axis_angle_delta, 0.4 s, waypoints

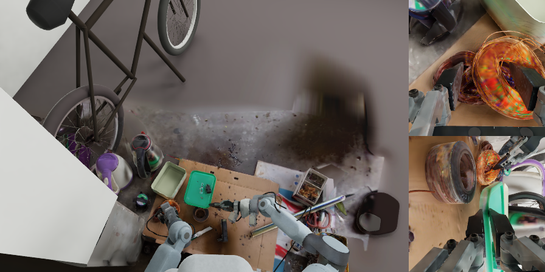R 405 5 73, 10 95 -31, 8 30 95, 8. L 383 249 50, 50 40 -77, 52 -85 -10, 51. Camera 65 15 1439, 48 2 -88, 3 -100 -1

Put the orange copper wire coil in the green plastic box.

right gripper: 0.0
left position: 0.3 0.4 -1.2; rotation: -0.81 0.46 -0.36 0.4; gripper: 1.2
